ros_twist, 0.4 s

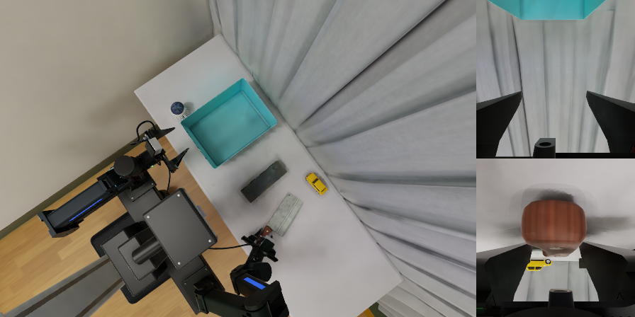R 302 -249 10, 72 28 -63, -37 93 0, 53. L 247 251 252, 100 2 -9, -2 100 0, 84. Camera 341 27 1003, 5 7 -100, 83 -56 0

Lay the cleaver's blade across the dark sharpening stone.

right_twist: {linear: {x: 0.001, y: -0.001, z: 0.001}, angular: {x: 0.01, y: -0.02, z: 0.01}}
right_gripper: {position: 0.013}
left_twist: {linear: {x: 0.000, y: 0.000, z: 0.000}, angular: {x: 0.00, y: 0.00, z: 0.00}}
left_gripper: {position: 0.084}
